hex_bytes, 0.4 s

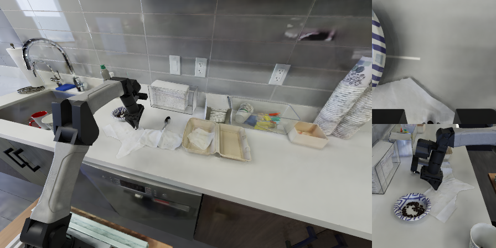R -263 461 570, 5 96 27, 98 0 -20, 15. Camera 482, 2 61 80, 100 -3 0

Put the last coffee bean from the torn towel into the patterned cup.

8028037FB800800800C7D
